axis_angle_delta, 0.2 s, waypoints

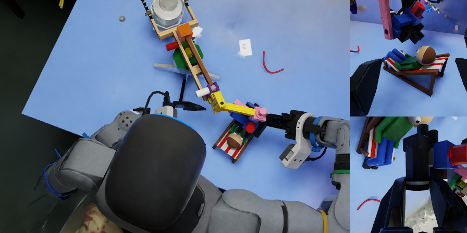R 238 -162 130, 7 70 -71, -27 70 66, 24. L 172 -23 111, 34 -94 -9, -94 -34 0, 79. Camera -14 -32 1008, 20 8 -98, 36 -93 0

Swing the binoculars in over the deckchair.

right position: 0.2 0.5 -0.5; rotation: -0.65 -0.74 -0.17 0.1; gripper: 0.0
left position: 0.0 0.0 0.0; rotation: -0.54 -0.28 0.80 0.1; gripper: 8.0
